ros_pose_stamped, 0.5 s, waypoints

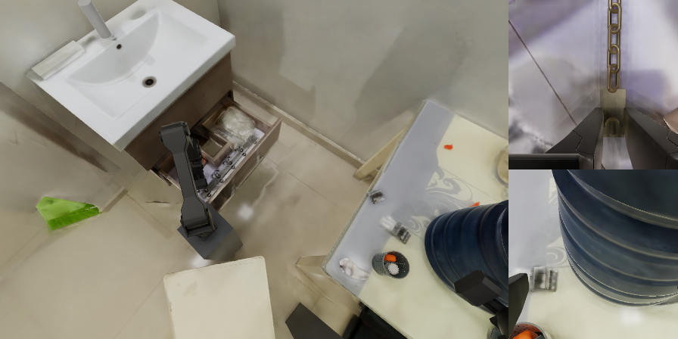R 353 -306 645, 74 2 -67, 2 -100 0, 86. L 132 594 99, -20 6 -98, 44 90 -3, 10. Camera 36 108 1196, 27 26 -93, 69 -73 0
right_pose: {position: {x: 0.3531, y: -0.3057, z: 0.6446}, orientation: {x: -0.915, y: -0.009, z: -0.403, w: 0.005}}
right_gripper: {position: 0.0856}
left_pose: {position: {x: 0.1320, y: 0.5937, z: 0.0986}, orientation: {x: -0.224, y: -0.969, z: -0.008, w: 0.103}}
left_gripper: {position: 0.0096}

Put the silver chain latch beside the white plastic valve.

right_pose: {position: {x: 0.3532, y: -0.3059, z: 0.6448}, orientation: {x: -0.915, y: -0.008, z: -0.404, w: 0.005}}
left_pose: {position: {x: 0.1402, y: 0.5821, z: 0.1361}, orientation: {x: -0.223, y: -0.969, z: -0.008, w: 0.103}}
left_gripper: {position: 0.0000}
